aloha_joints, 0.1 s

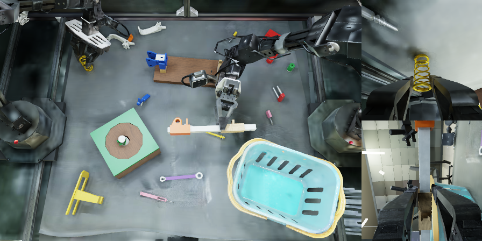R joints -31 28 25 78 98 -55, -24 -93 145, -97 26 -1, 1 0 -100, 18. L joints 57 18 22 1 80 1, 223 329 43, -42 29 -86, -57 -82 1, 24. Camera -248 -5 862, 32 2 -95, 2 -100 -2
[0.996, 0.311, 0.376, 0.013, 1.404, 0.018, 0.39, -0.538, 0.489, 0.438, 1.354, 1.714, -0.962, 0.30]

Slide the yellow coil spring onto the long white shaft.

[0.992, 0.281, 0.363, 0.014, 1.439, 0.015, 0.00, -0.535, 0.451, 0.453, 1.338, 1.663, -0.939, 0.00]
